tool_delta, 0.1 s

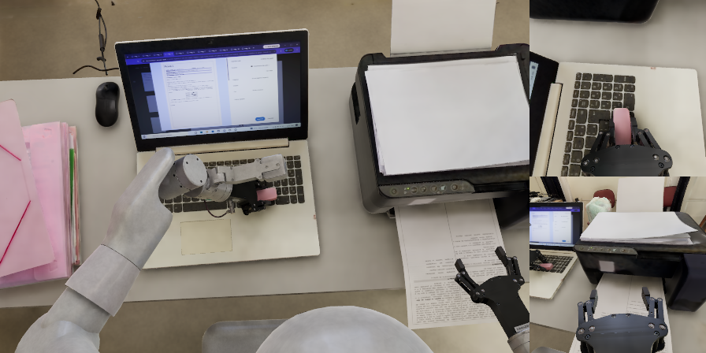R 381 956 156, -28 30 91, 96 3 28, 71. L -5 1113 321, 57 81 11, 19 0 -98, 26. Camera 1147, 0 95 31, 100 0 0

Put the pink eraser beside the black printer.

L501500497500500500474
